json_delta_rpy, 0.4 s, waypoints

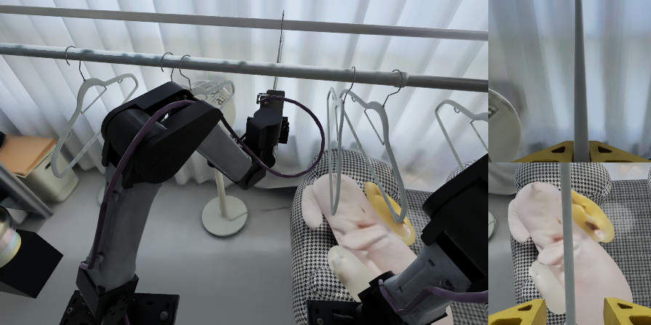R 205 -488 204, 66 -10 -75, -14 -99 1, 29. L 463 -59 133, 99 -13 -5, -13 -99 -2, 6. Camera -113 -17 568, 67 4 -74, 4 -100 -1

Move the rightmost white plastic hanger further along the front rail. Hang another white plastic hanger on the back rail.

{"right": {"position": {"x": -3.8, "y": 82.4, "z": -2.1}, "rotation": {"roll": 0.3, "pitch": -10.2, "yaw": 7.0}, "grip": 0.32}, "left": {"position": {"x": -24.2, "y": 2.4, "z": -15.0}, "rotation": {"roll": 1.3, "pitch": 8.2, "yaw": 0.0}, "grip": 0.00}}
